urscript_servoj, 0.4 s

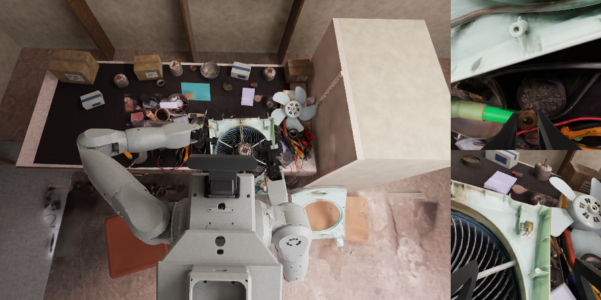R joints 32 -14 1 127 4 -26 -1, 445 -247 136, 94 2 -35, 12 -95 28, 89. L joints 75 50 -110 -114 5 52 41, 469 138 80, 23 -1 -97, -95 23 -22, 19. Camera -5 -7 1304, 32 0 -95, 2 -100 1
servoj([0.5499, -0.2451, 0.0124, 2.2081, 0.0769, -0.4470, -0.0117]) # right
rq_move(2) # right
servoj([1.3099, 0.8678, -1.9180, -1.9858, 0.0870, 0.9124, 0.7114]) # left
rq_move(202) # left

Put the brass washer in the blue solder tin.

servoj([0.5472, -0.2465, 0.0098, 2.2106, 0.0750, -0.4520, -0.0093]) # right
servoj([1.2247, 0.8628, -1.8687, -1.9474, 0.0276, 0.8885, 0.7304]) # left
rq_move(255) # left
